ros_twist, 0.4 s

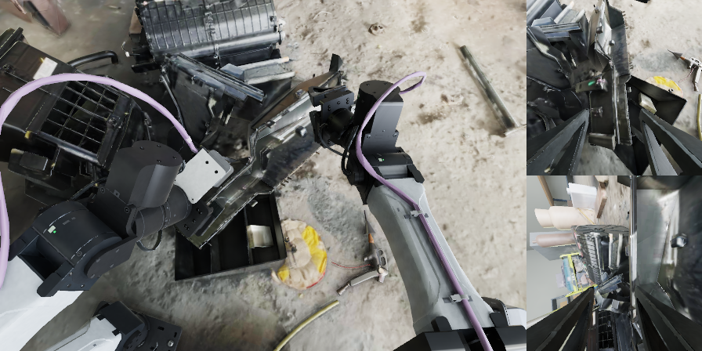R 531 1 256, 68 60 -42, -33 -26 -91, 51. L 289 143 259, 60 -24 -76, -48 -87 -11, 64. Camera 144 2 743, 38 10 -92, 28 -96 1

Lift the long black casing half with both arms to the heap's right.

right_twist: {linear: {x: -0.020, y: 0.015, z: -0.030}, angular: {x: -0.03, y: 0.05, z: 0.07}}
right_gripper: {position: 0.052}
left_twist: {linear: {x: -0.016, y: 0.033, z: 0.009}, angular: {x: -0.01, y: -0.02, z: 0.13}}
left_gripper: {position: 0.089}
